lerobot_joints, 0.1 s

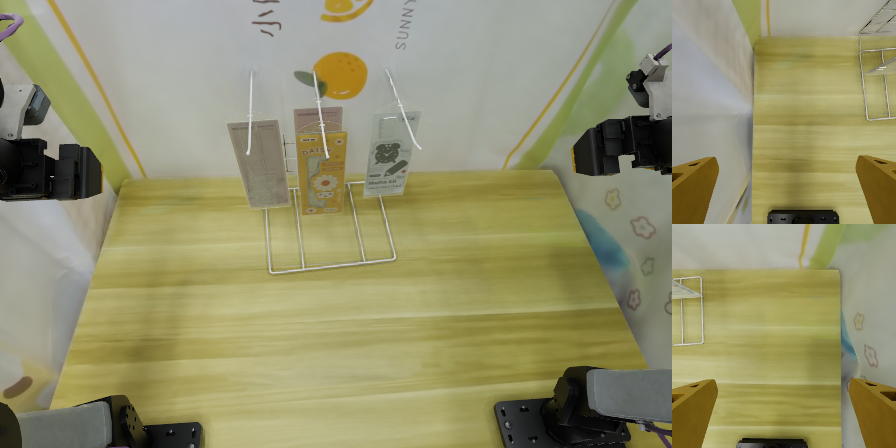R joints -12 78 97 -82 -7 -10, 281 -369 314, 48 2 -88, 1 -100 -2, 93. L joints 13 76 97 -84 6 11, 271 376 316, 47 1 -88, 1 -100 0, 93. Camera -73 52 709, 56 -6 -83, -7 -100 3
{"right_j1.pos": -12.2, "right_j2.pos": 77.5, "right_j3.pos": 97.2, "right_j4.pos": -82.2, "right_j5.pos": -6.9, "right_j6.pos": -10.3, "right_grip.pos": 100, "left_j1.pos": 12.7, "left_j2.pos": 76.4, "left_j3.pos": 97.5, "left_j4.pos": -83.7, "left_j5.pos": 5.7, "left_j6.pos": 11.3, "left_grip.pos": 100}

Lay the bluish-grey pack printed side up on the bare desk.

{"right_j1.pos": -8.8, "right_j2.pos": 75.9, "right_j3.pos": 92.5, "right_j4.pos": -75.5, "right_j5.pos": -5.3, "right_j6.pos": -8.0, "right_grip.pos": 100, "left_j1.pos": 12.7, "left_j2.pos": 76.4, "left_j3.pos": 97.5, "left_j4.pos": -83.7, "left_j5.pos": 5.7, "left_j6.pos": 11.3, "left_grip.pos": 100}
